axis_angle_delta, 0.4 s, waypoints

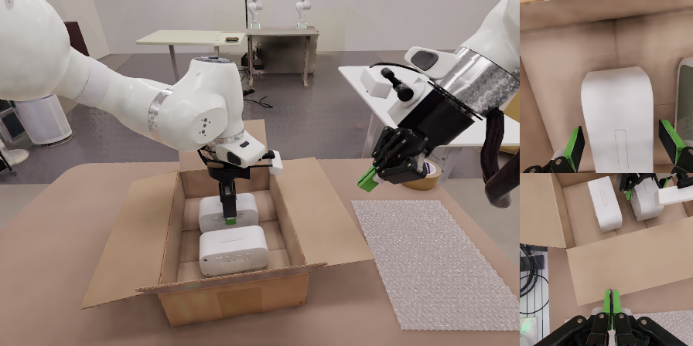R 366 -223 221, 5 50 -87, 99 -11 0, 0. L 479 36 53, 0 0 -100, -99 -15 0, 84. Camera 4 -42 501, 81 1 -58, 0 -100 -1

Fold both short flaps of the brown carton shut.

right position: -1.8 0.9 0.6; rotation: 0.31 0.46 0.83 1.3; gripper: 0.0
left position: 0.1 0.0 2.9; rotation: -0.56 -0.67 0.49 0.1; gripper: 8.0
